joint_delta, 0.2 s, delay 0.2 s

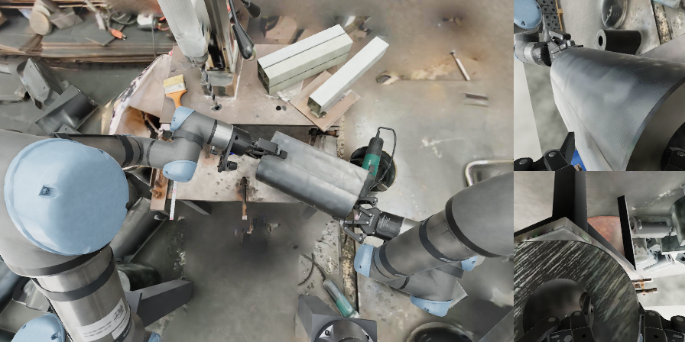R joints -106 -138 -145 23 154 104, 360 -305 98, 32 84 -44, -92 39 6, 47. L joints -96 -130 -114 -28 26 -170, 497 -116 145, -11 -89 -45, 18 43 -89, 83. Camera 213 -112 893, 30 8 -95, 10 -99 -5

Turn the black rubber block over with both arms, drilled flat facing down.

R506471507539501512462 L503490504502496509499
